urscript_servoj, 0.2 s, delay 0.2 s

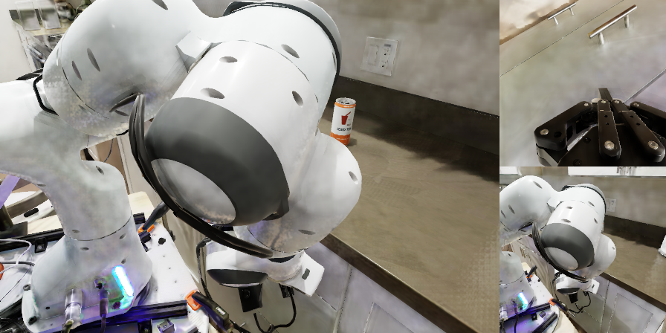R joints -69 63 24 -148 -30 202 -11, 363 -57 -224, 34 41 -85, 21 85 49, 0. Camera 7 -505 438, 43 74 -51, 86 -51 0
servoj([-1.2124, 1.0970, 0.4132, -2.5805, -0.5168, 3.5268, -0.1874])
rq_move(254)

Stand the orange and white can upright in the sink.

servoj([-0.9180, 0.6693, 0.3224, -2.7955, -0.2033, 3.4313, -0.0598])
rq_move(211)
